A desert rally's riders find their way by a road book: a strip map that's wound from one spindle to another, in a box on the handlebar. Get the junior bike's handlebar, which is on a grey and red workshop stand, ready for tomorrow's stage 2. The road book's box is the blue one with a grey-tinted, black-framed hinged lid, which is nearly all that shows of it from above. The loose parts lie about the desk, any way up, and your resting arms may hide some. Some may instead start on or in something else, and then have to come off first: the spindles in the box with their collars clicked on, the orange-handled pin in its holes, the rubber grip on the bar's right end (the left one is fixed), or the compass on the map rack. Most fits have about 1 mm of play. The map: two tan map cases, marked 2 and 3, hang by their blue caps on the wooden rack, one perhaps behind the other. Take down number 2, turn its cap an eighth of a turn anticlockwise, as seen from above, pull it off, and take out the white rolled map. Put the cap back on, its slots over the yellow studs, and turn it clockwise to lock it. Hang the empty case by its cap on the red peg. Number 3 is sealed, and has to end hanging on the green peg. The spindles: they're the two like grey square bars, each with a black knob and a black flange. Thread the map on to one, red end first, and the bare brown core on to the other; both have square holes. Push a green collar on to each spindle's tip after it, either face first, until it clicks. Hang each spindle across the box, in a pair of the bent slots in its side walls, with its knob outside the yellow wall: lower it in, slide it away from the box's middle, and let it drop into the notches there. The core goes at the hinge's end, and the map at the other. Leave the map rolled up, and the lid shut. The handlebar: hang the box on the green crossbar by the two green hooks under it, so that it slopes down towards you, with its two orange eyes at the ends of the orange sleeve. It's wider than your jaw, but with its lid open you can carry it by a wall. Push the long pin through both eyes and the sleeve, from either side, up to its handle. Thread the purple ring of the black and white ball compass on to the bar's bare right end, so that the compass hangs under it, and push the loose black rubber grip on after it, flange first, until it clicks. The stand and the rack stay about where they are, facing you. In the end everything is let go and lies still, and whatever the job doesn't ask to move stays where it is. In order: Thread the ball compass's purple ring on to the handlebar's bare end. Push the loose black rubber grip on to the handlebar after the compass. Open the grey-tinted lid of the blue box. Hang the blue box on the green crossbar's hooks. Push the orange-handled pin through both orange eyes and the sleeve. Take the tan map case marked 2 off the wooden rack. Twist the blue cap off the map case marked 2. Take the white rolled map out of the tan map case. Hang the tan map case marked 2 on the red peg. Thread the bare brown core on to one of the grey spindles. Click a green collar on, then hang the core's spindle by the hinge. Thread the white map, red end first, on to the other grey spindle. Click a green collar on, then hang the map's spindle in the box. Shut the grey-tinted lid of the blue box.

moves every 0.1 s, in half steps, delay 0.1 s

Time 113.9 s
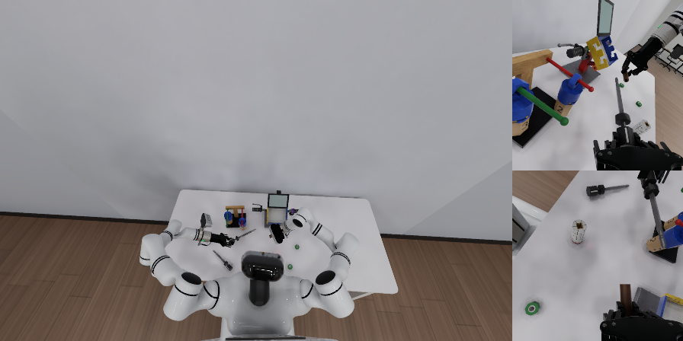C551 R525793362473595515462476589017e589719319 L464791350582557504536455418026e395706310

R479494496 L525516473494508499490
R481494492 L522512482496508498490
R485496496500500502490 L517510486496506500490
R487496495 L515508486498506500490
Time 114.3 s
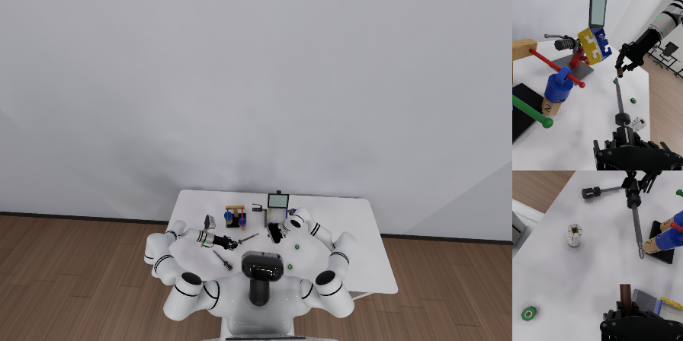C551 R523792363473595516464475590017e588720319 L468794346582557498531452418026e397708311

R487496495 L513506489e506514495
R487498495 L511506489498504498490e505516493
R489498495 L508508485
R491498495 L511508487496504500490
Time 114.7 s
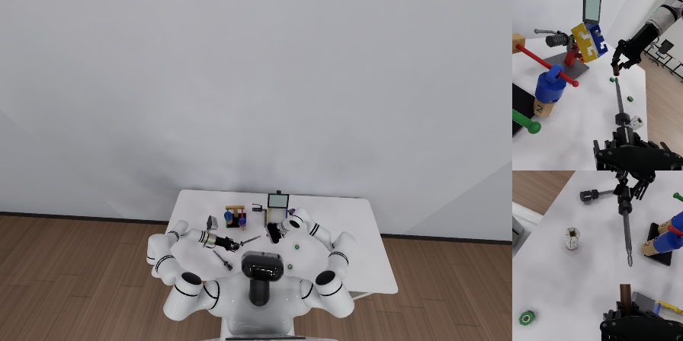C551 R521792363472595516465474590017e587720320 L471795344582556495528451417026e399710311

R493498495 L507504493
R495498494 L504502498
R497498494
R496498496
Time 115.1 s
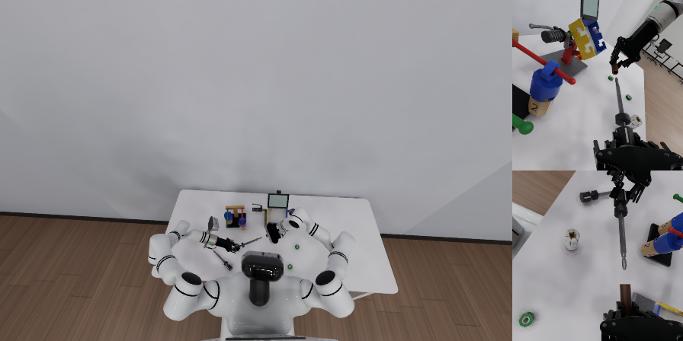C551 R520792362472595516465474590017e587720320 L472796343582556493527450418026e399711312

R498498496
R498500496
hold
hold
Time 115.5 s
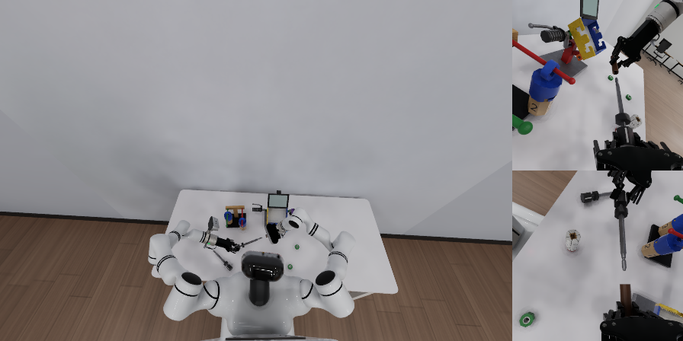C551 R520792362472595516464474590017e586720320 L472796343582556493527450418026e400711312

hold
R481502492
R464504486498500498490
R456502485
R457500489
R458502486
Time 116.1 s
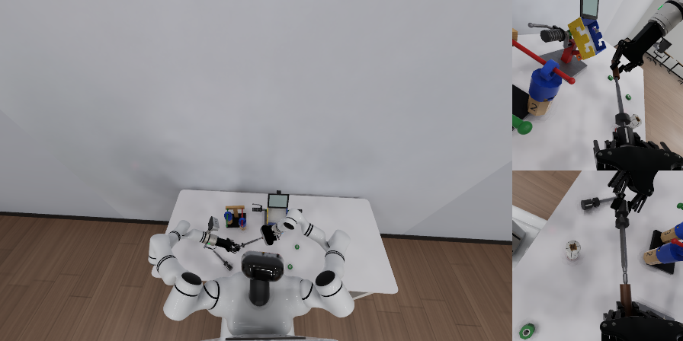C551 R514792360473595515464475590017e582721322 L472796343582556493527450418026e400711312

R454504485
R446504480
R444504480
R456502485
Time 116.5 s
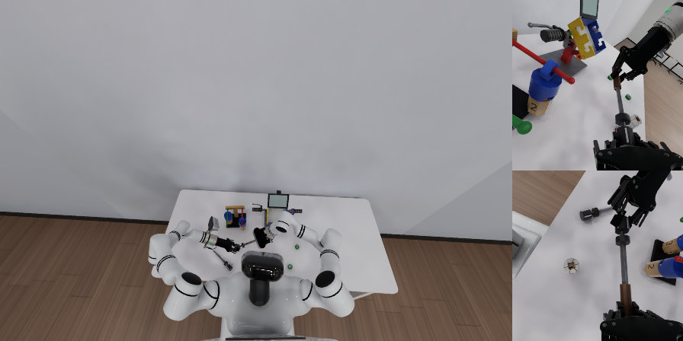C551 R504793356473595515465476590017e575722324 L472796343582556493527450418026e400711312

R466502488
R471502489
R471502491
R477502492
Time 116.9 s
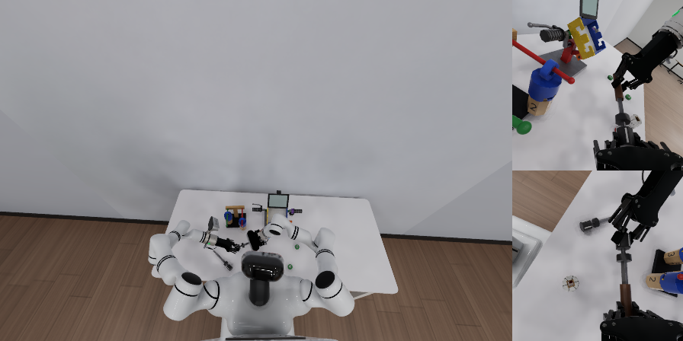C551 R497793353473595515464475590017e569724325 L472796343582556493527450418026e400711312

R481502494
R485502496
R485502496
R485500496
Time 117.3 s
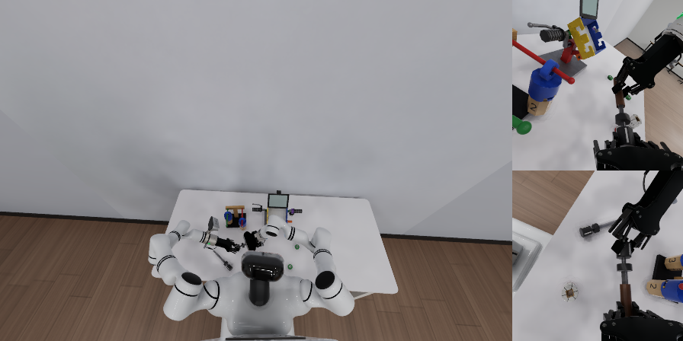C551 R493794352473595515464475590017e565724325 L472796343582556493527450418026e400711312

R485500496e493490509
R490500497e497488508
R496500500
hold
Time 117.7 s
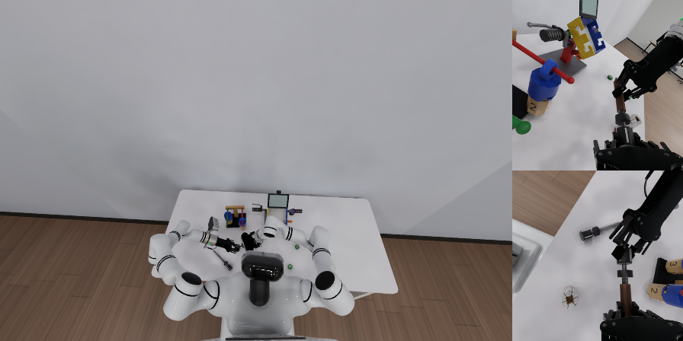C551 R491794351473595515464476590017e564723326 L472796343582556493527450418026e400711312

hold
hold
R500500502500502500514
R500500502500502500513
R500500502500500500510
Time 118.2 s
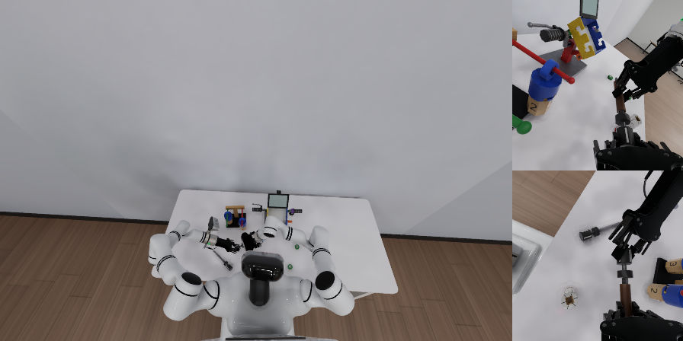C551 R491794351473595515464476590022e564723326 L472796343582557493527450418026e400711312

hold
hold
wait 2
R510470497
R519442492
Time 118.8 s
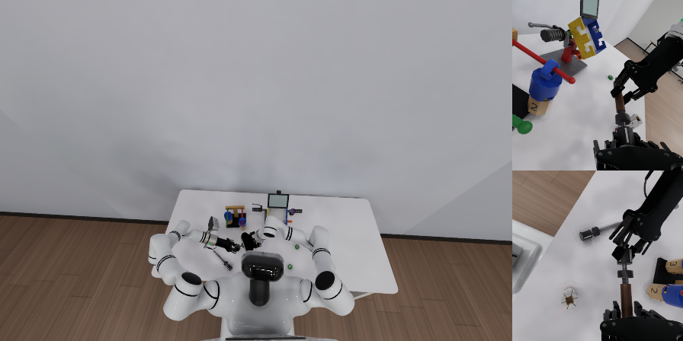C551 R491793351473595515464476590028e564722327 L472796343582557493527450418026e400711312

R517444494
R537462492498502498520
R559470490494504499520
R561478491492506497512
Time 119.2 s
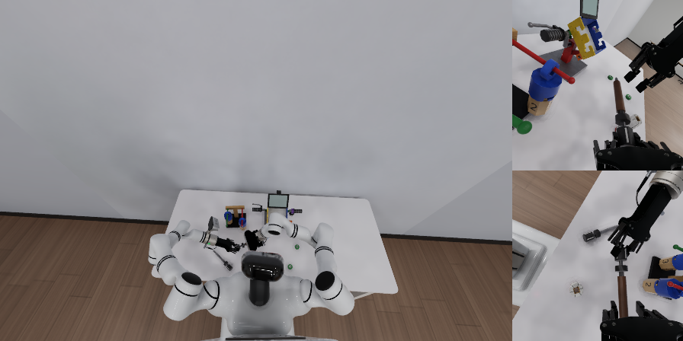C551 R495784349473595514465477591035e567719329 L472796343582557493527450418026e400711312

R563502485491510495500
R562518477493512493500
R565526473493514493500
R559532471493514493500 L500494500508504497490
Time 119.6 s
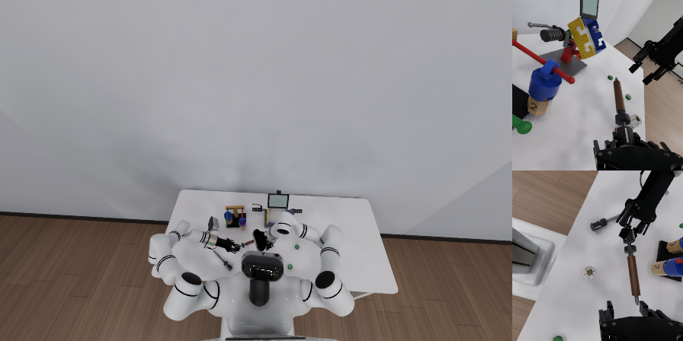C551 R509783345477597510471483594047e576719326 L472796343582557493527450418026e399711312

R561538469493516491500 L500488500517508494490
R559538467493516491500 L498486498519508492490
R538524480495508494500 L496494496510504497490
R536526478495508494500 L496494496510504497490
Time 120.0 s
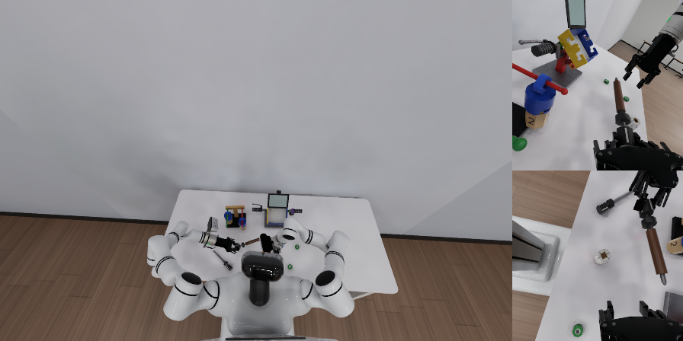C551 R520790340484598508480489597047e583722321 L472793343584554494521458412026e398712310

R547534473495514492500 L498490500517506494490
R557540466493516491500 L498488498519508494490
R538526478495510494500e522502482 L498492496512506497490
R538526476495510494500e522500482 L498492498512506497490
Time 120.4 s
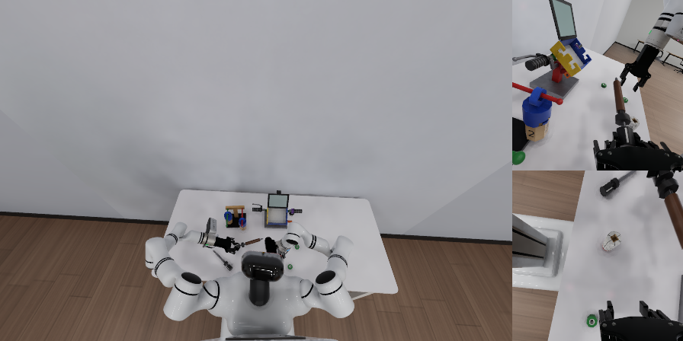C551 R529797335489599506488493599047e587724316 L472791343586552496515468407026e397712308

R545532473495514492500 L498490498517508494490
R555538468493516491500 L498488498517508492490
R536524478495510494500 L496494498510504495490
R532522480498510496500 L500494498510504497490
